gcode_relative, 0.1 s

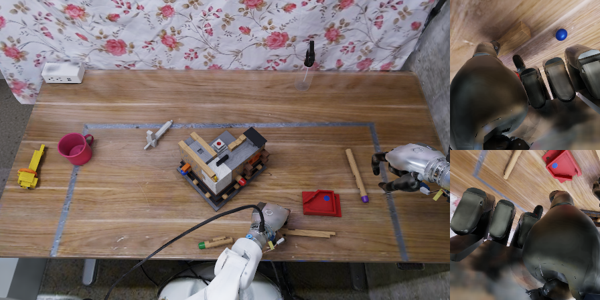R 468 -383 272, -3 26 -97, -99 -11 0, 21, tips 2 -156 237, 3 -184 238, 9 -150 145, 31 -152 139, 49 -153 126. L 411 -186 21, -1 -37 -93, 100 -5 1, 27, tips -33 153 225, -31 189 223, -17 159 128, 3 163 122, 21 171 111. Camera 109 -12 1041, 49 1 -87, 2 -100 0

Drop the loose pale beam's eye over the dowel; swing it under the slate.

T1 G91 G1 X0.0 Y0.0 Z0.0 A0.0 B0.0 C0.0 S23.3
T2 G91 G1 X0.2 Y-1.1 Z-3.0 A0.0 B0.0 C0.0 S30.0
